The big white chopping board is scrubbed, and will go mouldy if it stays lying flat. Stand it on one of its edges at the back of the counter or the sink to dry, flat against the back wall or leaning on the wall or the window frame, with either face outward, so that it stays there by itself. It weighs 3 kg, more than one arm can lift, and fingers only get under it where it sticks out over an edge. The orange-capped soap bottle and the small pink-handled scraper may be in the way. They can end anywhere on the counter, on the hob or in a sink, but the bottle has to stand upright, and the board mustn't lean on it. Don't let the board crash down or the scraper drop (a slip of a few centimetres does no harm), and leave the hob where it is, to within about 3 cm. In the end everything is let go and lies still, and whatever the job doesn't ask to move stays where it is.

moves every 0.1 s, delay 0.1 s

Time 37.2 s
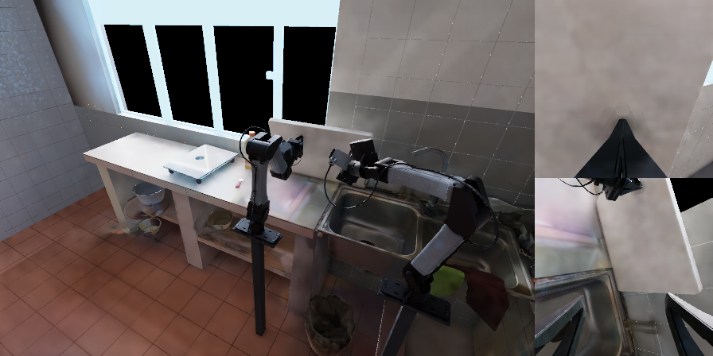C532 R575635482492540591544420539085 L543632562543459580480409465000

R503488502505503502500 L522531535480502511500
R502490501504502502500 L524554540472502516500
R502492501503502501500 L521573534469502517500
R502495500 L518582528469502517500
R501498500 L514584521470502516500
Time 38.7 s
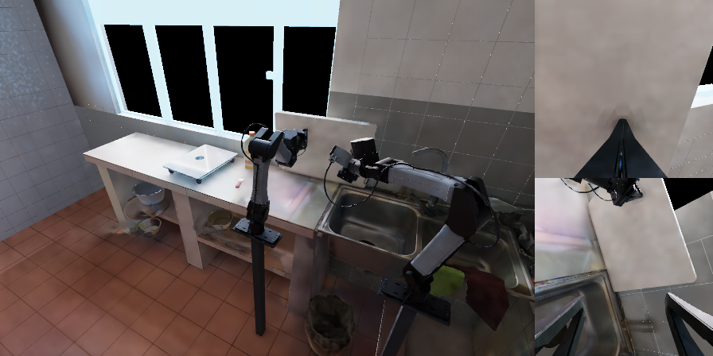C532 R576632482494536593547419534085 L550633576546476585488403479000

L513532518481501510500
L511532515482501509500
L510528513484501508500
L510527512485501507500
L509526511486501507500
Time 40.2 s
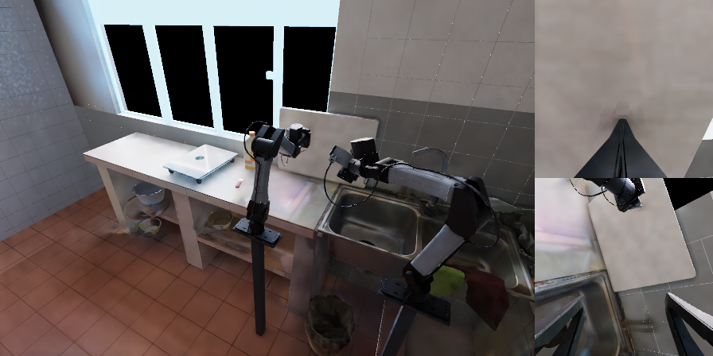C532 R576632482494536593547419534085 L555639585548495588498400496000

L503513501493501503500
L502511501494501503500
L501510500495501502500
L501508500497501502500
L500504500
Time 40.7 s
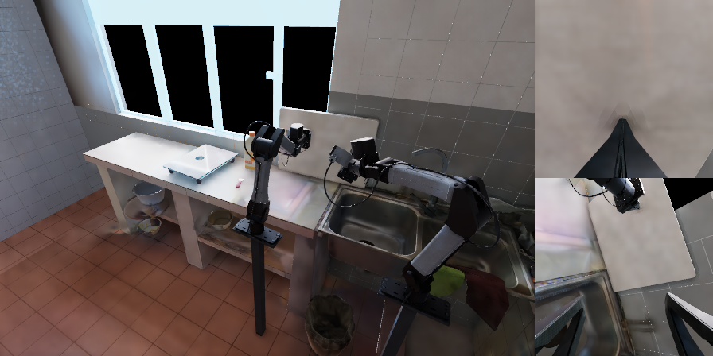C532 R576632482494536593547419534085 L556642585549502587500400502000

hold
hold
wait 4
L501499501
L502498503
L502498504
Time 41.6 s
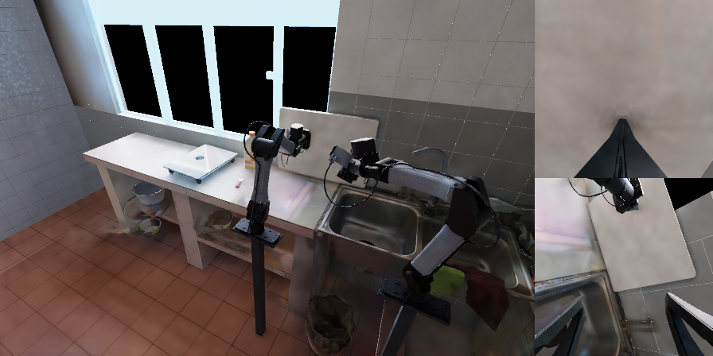C532 R576632482494536593547419534085 L556643585549503587500400503000

L503498505
L503498505
L503498504
L502497504
L502497504
L503497504
L503498504
L503497504
L502497504
L501497502
L500498499
L495497491501500500514
L490497482501500501506
L483496469501500504512
L477490458502500506507
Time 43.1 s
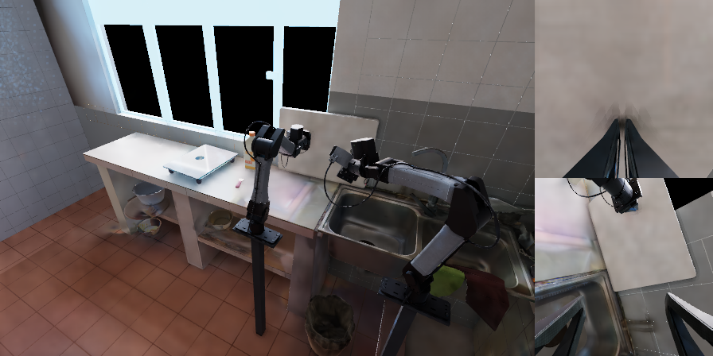C532 R576632482494536593547419534085 L555645584549505587502400505009

L475479452504501507507
L481479463505501506500
L481489463503501508515
L481500462500501511515
L477506455499502513508
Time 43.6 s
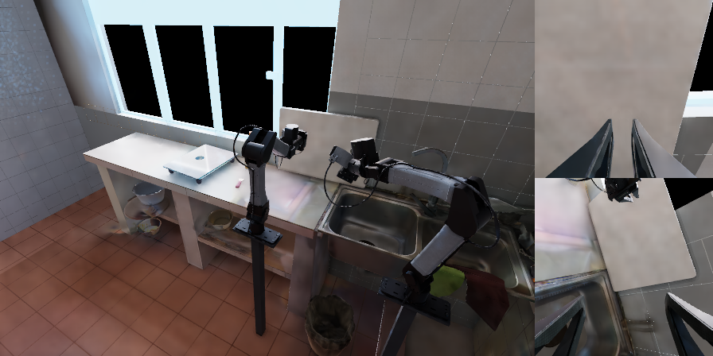C532 R576632482494536593547419534085 L548639571549505587507400501025

L482501463500502510500
L482500463500502510514
L482504465499501510514
L481509464498501510508
L483507467499501509500
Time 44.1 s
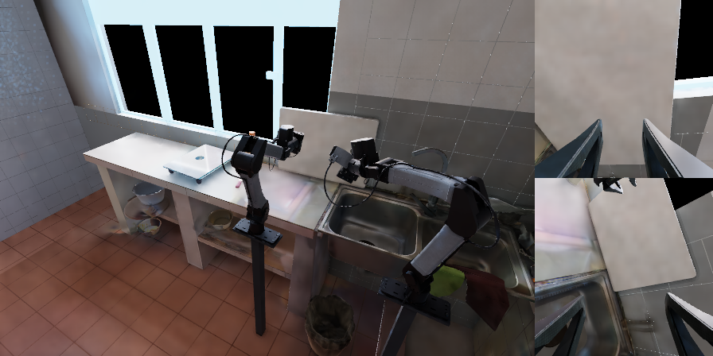C532 R576632482494536593547419534085 L541637558550509586517401500043

L486508473499501509500
L489510477498501508507
L490511479498501507507
L491511481498501506500
L492511482498501506500
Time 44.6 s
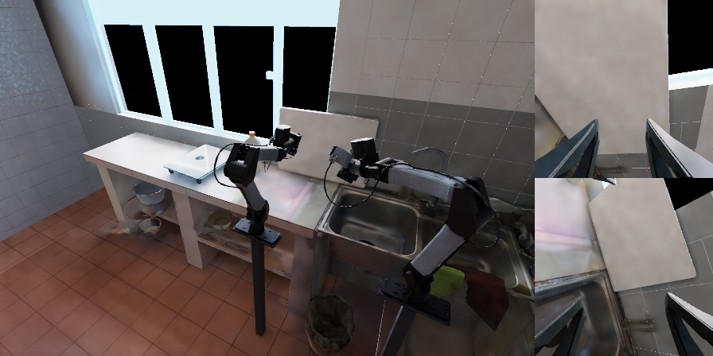C532 R576632482494536593547419534085 L536636550549512586524403500049

L493509483499501505500
L493509483499501505500
L493509483499501505500
L494508486499501504500
L496509489499501503500
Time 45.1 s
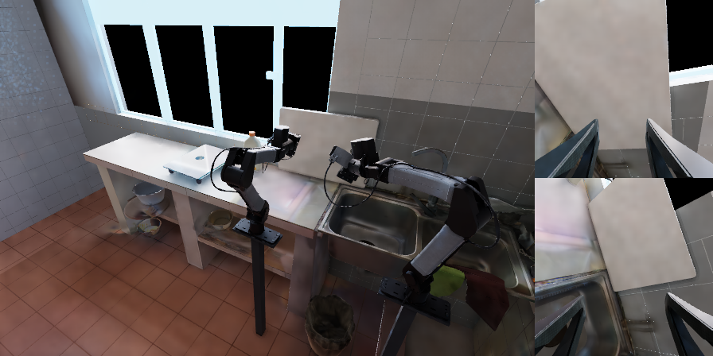C532 R576632482494536593547419534085 L535636547549514586527404500049

L497509491
L497509491
L497508492
L497507492
L498505493
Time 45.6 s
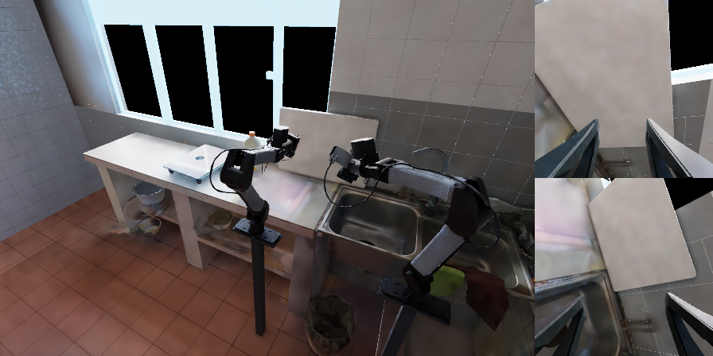C532 R576632482494536593547419534085 L534638546550516585528404501049

L499502496
L500501498
hold
hold
hold
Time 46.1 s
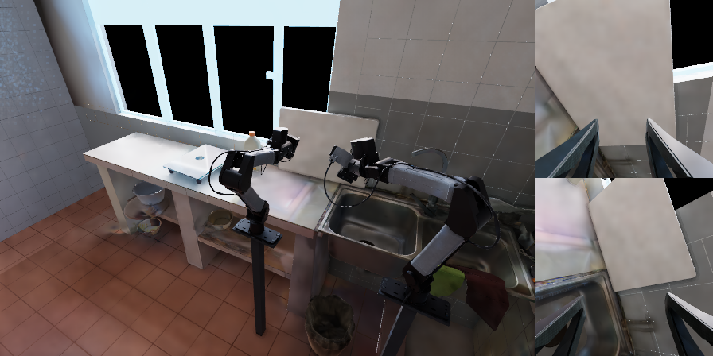C532 R576632482494536593547419534085 L533638545550516585529404501049

hold
hold
hold
hold
hold
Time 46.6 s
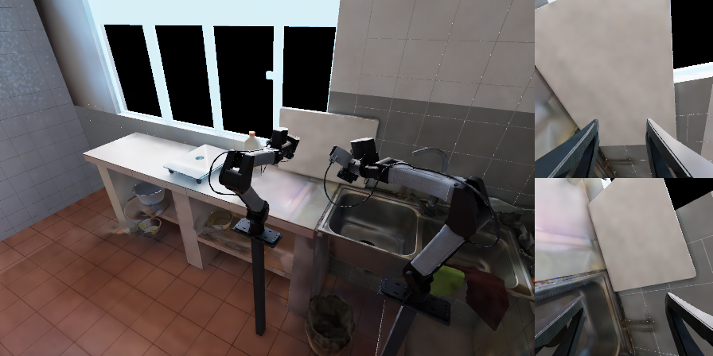C532 R576632482494536593547419534085 L533638545550516585529404501050

hold
hold
hold
hold
hold
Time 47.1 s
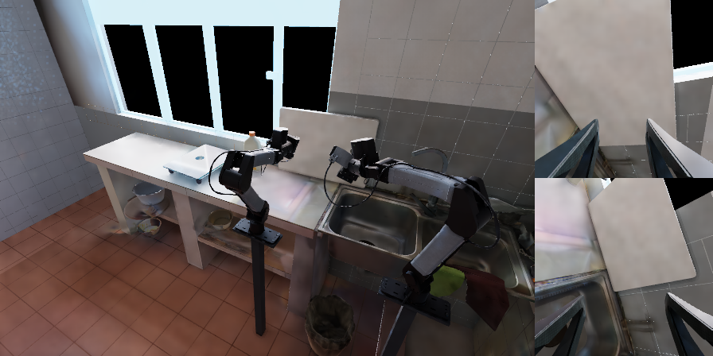C532 R576632482494536593547419534085 L533638545550516585529404501050

hold
hold
hold
hold
hold
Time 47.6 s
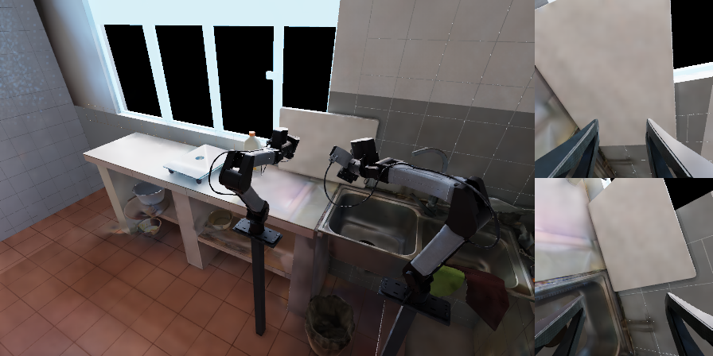C532 R576632482494536593547419534085 L533638545550516585529404501050

done
